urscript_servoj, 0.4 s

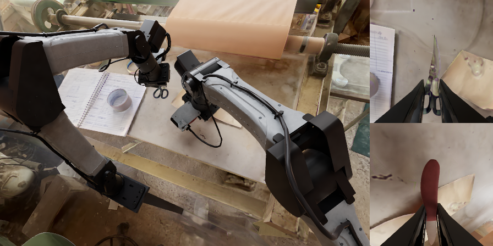R joints 55 147 136 -59 -2 -102, 322 159 50, 16 30 -94, 36 87 34, 20. L joints -3 102 71 -45 -8 -22, 374 325 80, 25 13 -96, 36 -93 -4, 26. Camera 30 -38 571, 38 36 -85, 41 -89 -20
servoj([0.9657, 2.5743, 2.3753, -1.0257, -0.0411, -1.7730]) # right
rq_move(204) # right
servoj([-0.0480, 1.7717, 1.2393, -0.7898, -0.1420, -0.3914]) # left
rq_move(187) # left

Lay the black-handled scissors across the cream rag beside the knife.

servoj([0.9920, 2.6452, 2.5016, -1.0584, -0.0340, -1.9374]) # right
rq_move(218) # right
servoj([-0.0480, 1.7717, 1.2369, -0.7897, -0.1420, -0.3914]) # left
rq_move(203) # left
